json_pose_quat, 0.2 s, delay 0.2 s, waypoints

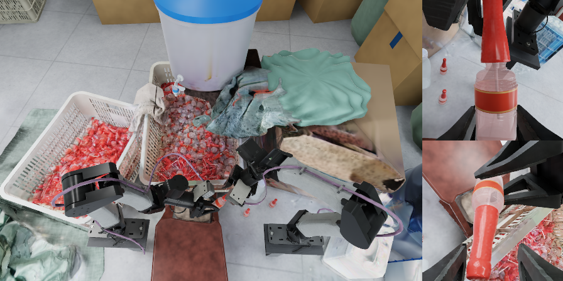R 126 -77 486, -16 54 -83, 43 79 43, 42. L 80 -27 441, -5 -92 -39, -91 -12 39, 30. Camera -164 -1 1324, 50 0 -86, 3 -100 2
{"right": {"position": [0.126, -0.077, 0.486], "rotation": [0.139, -0.192, -0.937, -0.259], "gripper": 0.042}, "left": {"position": [0.080, -0.027, 0.441], "rotation": [0.472, 0.694, -0.465, 0.282], "gripper": 0.030}}

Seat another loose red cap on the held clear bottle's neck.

{"right": {"position": [0.112, -0.079, 0.498], "rotation": [0.251, -0.170, -0.914, -0.271]}, "left": {"rotation": [0.473, 0.692, -0.466, 0.283], "gripper": 0.000}}
